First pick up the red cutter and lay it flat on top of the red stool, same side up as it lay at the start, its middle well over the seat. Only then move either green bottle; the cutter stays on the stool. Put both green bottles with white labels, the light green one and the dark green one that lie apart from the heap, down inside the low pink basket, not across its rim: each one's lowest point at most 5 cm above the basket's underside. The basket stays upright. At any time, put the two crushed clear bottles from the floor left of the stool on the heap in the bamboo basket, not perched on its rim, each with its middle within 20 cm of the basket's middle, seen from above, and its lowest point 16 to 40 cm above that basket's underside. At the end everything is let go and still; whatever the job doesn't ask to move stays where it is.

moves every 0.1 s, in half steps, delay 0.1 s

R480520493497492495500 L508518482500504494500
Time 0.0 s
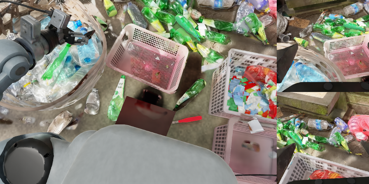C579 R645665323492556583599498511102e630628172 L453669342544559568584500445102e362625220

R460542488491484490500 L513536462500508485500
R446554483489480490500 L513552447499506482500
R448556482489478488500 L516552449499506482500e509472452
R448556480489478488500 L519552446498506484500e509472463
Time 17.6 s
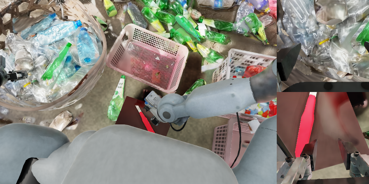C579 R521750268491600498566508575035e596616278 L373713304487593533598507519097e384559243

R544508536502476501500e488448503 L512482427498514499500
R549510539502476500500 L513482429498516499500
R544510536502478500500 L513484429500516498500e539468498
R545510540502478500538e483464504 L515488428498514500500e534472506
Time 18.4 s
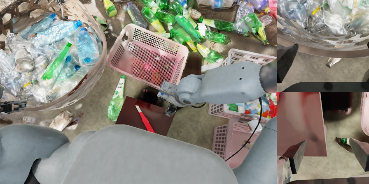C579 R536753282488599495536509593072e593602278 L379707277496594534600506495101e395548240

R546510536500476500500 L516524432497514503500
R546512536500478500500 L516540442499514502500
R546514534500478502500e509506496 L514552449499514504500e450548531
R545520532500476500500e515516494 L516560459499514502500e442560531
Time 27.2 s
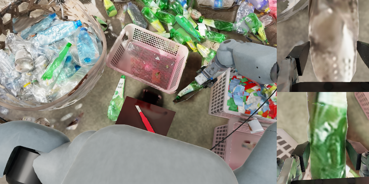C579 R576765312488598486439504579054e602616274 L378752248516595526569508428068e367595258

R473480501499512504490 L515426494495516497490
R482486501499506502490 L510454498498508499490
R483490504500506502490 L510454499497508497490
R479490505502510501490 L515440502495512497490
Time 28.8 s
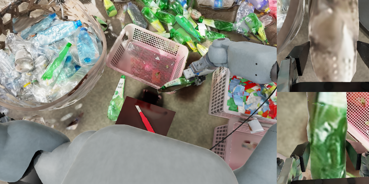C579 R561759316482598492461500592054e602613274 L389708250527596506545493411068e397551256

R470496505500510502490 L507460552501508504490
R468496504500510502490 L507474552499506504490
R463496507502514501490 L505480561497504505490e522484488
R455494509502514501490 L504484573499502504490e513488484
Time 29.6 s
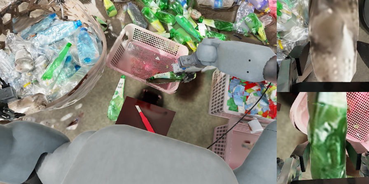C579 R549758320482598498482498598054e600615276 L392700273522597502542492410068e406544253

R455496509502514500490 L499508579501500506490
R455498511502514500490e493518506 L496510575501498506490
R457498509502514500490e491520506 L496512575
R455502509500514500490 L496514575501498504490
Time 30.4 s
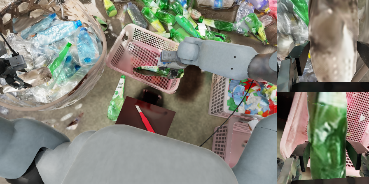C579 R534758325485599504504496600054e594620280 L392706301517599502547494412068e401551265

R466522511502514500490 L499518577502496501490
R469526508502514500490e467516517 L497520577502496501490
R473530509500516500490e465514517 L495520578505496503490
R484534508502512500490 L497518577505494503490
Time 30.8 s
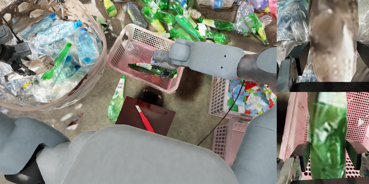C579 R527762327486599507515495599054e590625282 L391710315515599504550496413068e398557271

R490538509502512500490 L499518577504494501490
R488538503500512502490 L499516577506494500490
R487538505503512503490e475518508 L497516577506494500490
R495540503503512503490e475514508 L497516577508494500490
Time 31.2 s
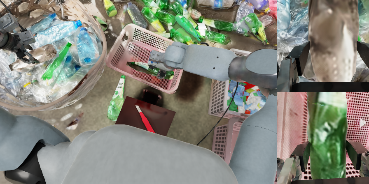C579 R524770329485598509524494597054e586631283 L391714329514599507553499415068e395564277

R504542501500508502490 L497518577508494498490
R509542502501508504490 L496518575508494498490
R504542501501508504490 L495516578508494500490
R504542499501508504490e489524499 L495516578508494498490
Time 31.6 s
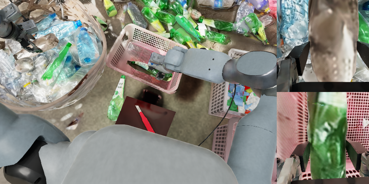C579 R524777330483598512530494595054e583635283 L391718343515598513557502418068e392571282

R504540501501506506490e487522499 L497518577510494498490
R506540500501504506490 L494524574512492497490
R508542500501506504490 L497526571511492495490e479552516
R504542499 L495536563511492493490e474560513
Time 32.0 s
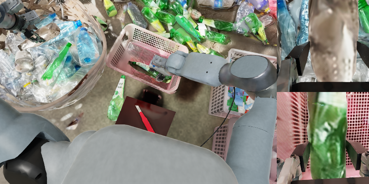C579 R525785330480597513535494594054e582641282 L390723357516597520560506420068e390580286

R502536500 L495540555513492493490
R500522500 L494528534509494496490
R502516500 L498526517505496497490
R500514500 L501528512503496497490
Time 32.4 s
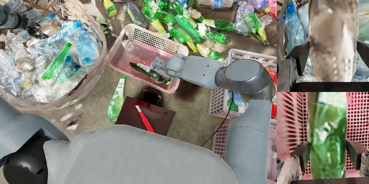C579 R525791330480597514536494593054e580646281 L389730365519595526564508424068e386589288

R500514498 L501532504
R500512498 L500524506503498497490
R500508500 L500514508
R500506498 L499512504
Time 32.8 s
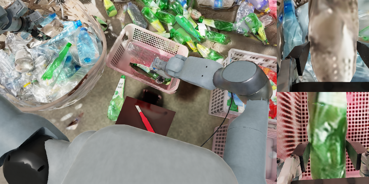C579 R525793330480597514536494593054e579648281 L390736366520594528565509425068e386594290

R500506498 L501510506
R500508498 L501510506
R500508500 L500510506
R500508500 L501510506
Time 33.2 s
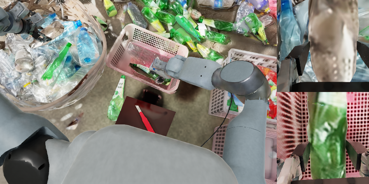C579 R525794330479597514536495593054e578648281 L390739365520594528565509425068e386596290

R500506500 L500508506
R500502500500500500517 L501502506500500500522
R500500502500500500517 L501498504500498500522
R500500500500500500515 L501496504502498500519
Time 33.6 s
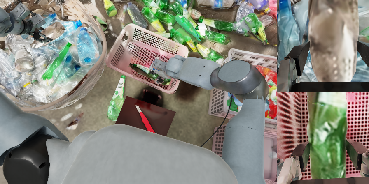C579 R525795330479597514536495593060e577648282 L389740366520594528565509425076e386597291

R500500500500500500505 L501496506502500500506
hold
hold
hold
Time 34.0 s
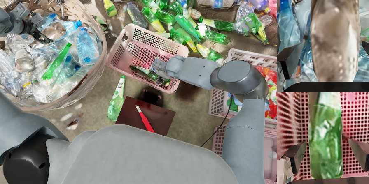C579 R525795330479597514536495593070e577647282 L389740366520594529566509425088e386596290

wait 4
R501470498 L499464496
R505442495 L498430490
R507418496 L510420483507496496500
R504412493 L522426474515492492500
R504414491500496502500 L537456468512494491500
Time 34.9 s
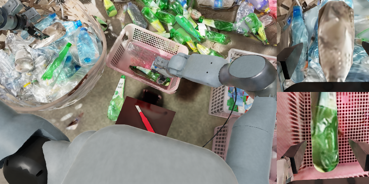C579 R527784329480597514536494593070e582638283 L390727366520592534567512427088e383588284

R504420493 L546480470510496491500e481480457
R508424492 L548490471508496492500e485488467
R503448495 L533496477502498493500
R507450494 L532496479503498495500
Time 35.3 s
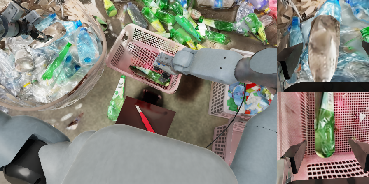C579 R529769327479597513535494594070e589625282 L397721361523588541570514430088e380583275

R512440491500498500500 L536494480507498494500
R517426494 L548494471506498492500
R509448496 L530496480503498495500
R518454491500498502500 L532496479505498495494
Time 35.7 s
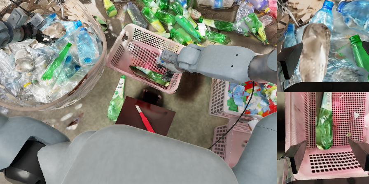C579 R531758326479597514534494594070e594616279 L404720359526585546572515432088e379581272

R531448486 L538494480509496494494
R541440490500498500500 L548496471507496494495
R544444485 L555494472508496492500
R549448483500496500500 L563490472510496491500
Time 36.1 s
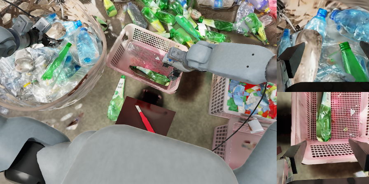C579 R537748324478597513533495594070e599607275 L411718356527581552574517435083e379580270

R540466486e512454481 L547496474506496492500
R540470488e510456481 L553498472506496490500
R551466483 L559496473510492489500
R563462482 L576496464509492487500
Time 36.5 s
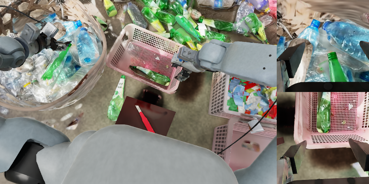C579 R546740321478597513531495595070e604598270 L420715353528575559578518440083e378580268

R562464482500498500500 L577496464509494487500
R562466482 L578498466507494486500
R563464482 L578500468503494487500
R563464482501498498500 L578500468501496487500
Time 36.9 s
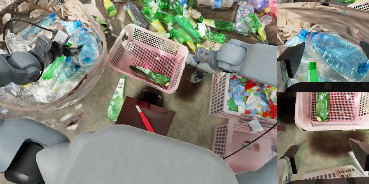C579 R558733317478597512530495595070e610591261 L433714348530569566583515446083e375585267

R562464482 L577498470501496487500
R562464482 L575500469499496490500
R563464482 L576500468498496490500
R563464482500498500500 L576498466498496490500
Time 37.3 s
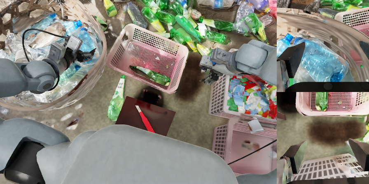C579 R570726314478597512529494596070e615585252 L447714343532566568586510450083e370595266

R562464482 L576496464498496490500
R539478492 L572498459496496493500
R514492498 L569498456494496493500
L566500452492498494500
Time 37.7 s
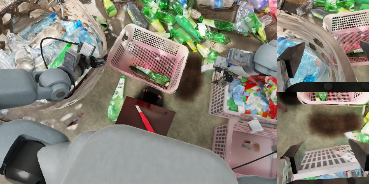C579 R580720311478597512528494596070e618581244 L460714336532567568588506453083e365613260

L564502453492500494500
L562506453494500493500e505628437
L560510452492500494500e513618447
L553522449488502495500
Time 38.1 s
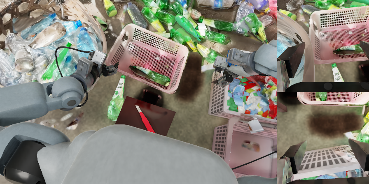C579 R580720311478597512528494596070e618581244 L471716327533569564588501453083e364637249

L549528450490502494500
L531544453489498497500
L519556454485496498500
L501562463487494499500
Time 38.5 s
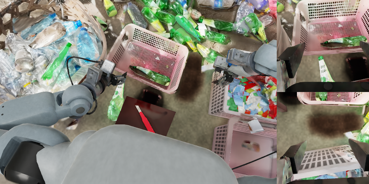C579 R580720311478597512528494596070e618581244 L478723318535573559589495454083e368651244

L492564467487494499500
L483568465485492500500
L481568468488492501500
L479568466488492501500
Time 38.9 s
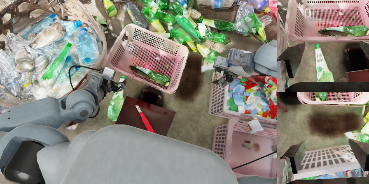C579 R580720311478597512528494596070e618581244 L476735312532577555591492459083e369656240

L477566467488492501500
L473566468488490501500
L475566467489490499500
L475566465489490499500
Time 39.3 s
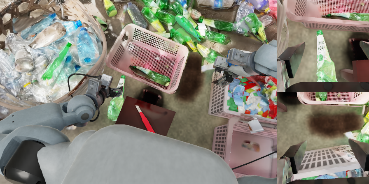C579 R580720311478597512528494596070e618581244 L472748307528581551593489466083e370658237

L475568465487492499500
L479568466487492499500e511518468
L478568469489490499500e511522464
L482568470489490497500
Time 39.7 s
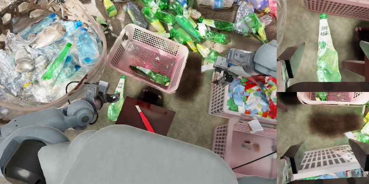C579 R580720311478597512528494596070e618581244 L467760301526585546595485472083e371660232

L481568474487490497500
L489544482491494498500
L497538486494494500500
L503540487493494498500
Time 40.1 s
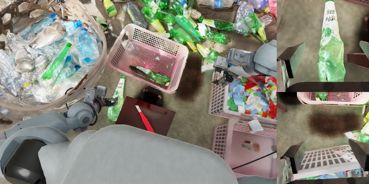C579 R580720311478597512528494596070e618581244 L464771297525587542596483479083e373663229

L502544485491494496500
L499528490493496498500
L502522493494498500500
L509522494493498498500
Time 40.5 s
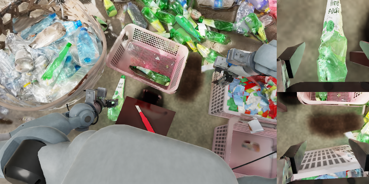C579 R580720311478597512528494596070e618581244 L464778295525589539597480483083e375667227

L509522496495498497500e516520490
L507520494496498499500e514518488
L505516497496498499500
L506514499
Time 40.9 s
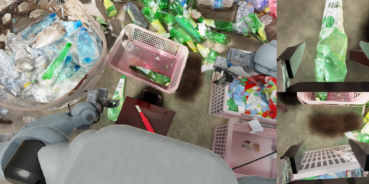C579 R580720311478597512528494596070e618581244 L465782295525590536597479485083e378670226

L506514499498498499500
L507514494496498499500
L507512494
L505506495
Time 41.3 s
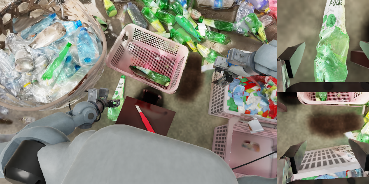C579 R580720311478597512528494596070e618581244 L465784295525590535597478487083e379671226

L503502495
L505500495
L505500495
L505500495
L503500495
L503500497
hold
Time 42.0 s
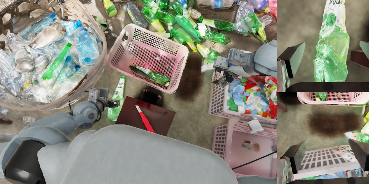C579 R580720311478597512528494596070e618581244 L465785294525591534597478487083e379672226

hold
hold
hold
L510522498500508494500
L519546495502516491500
